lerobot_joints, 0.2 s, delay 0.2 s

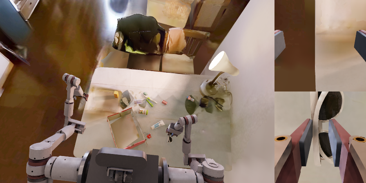R joints 118 -82 -96 -120 19 146 33, 286 -282 78, -1 1 -100, -27 -96 0, 19. L joints -120 -87 101 -114 -13 142 -19, 468 412 144, -1 1 -100, 2 -100 -1, 78. Camera 13 -46 1262, 45 3 -89, 9 -100 1
{"right_j1.pos": 117.6, "right_j2.pos": -82.4, "right_j3.pos": -96.4, "right_j4.pos": -120.1, "right_j5.pos": 18.6, "right_j6.pos": 146.4, "right_j7.pos": 33.3, "right_grip.pos": 25, "left_j1.pos": -119.5, "left_j2.pos": -86.7, "left_j3.pos": 101.1, "left_j4.pos": -113.7, "left_j5.pos": -12.7, "left_j6.pos": 142.2, "left_j7.pos": -19.4, "left_grip.pos": 100}

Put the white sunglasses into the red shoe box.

{"right_j1.pos": 122.1, "right_j2.pos": -83.5, "right_j3.pos": -97.5, "right_j4.pos": -119.6, "right_j5.pos": 19.8, "right_j6.pos": 145.2, "right_j7.pos": 35.9, "right_grip.pos": 9, "left_j1.pos": -119.5, "left_j2.pos": -86.7, "left_j3.pos": 101.1, "left_j4.pos": -113.7, "left_j5.pos": -12.7, "left_j6.pos": 142.2, "left_j7.pos": -19.4, "left_grip.pos": 100}
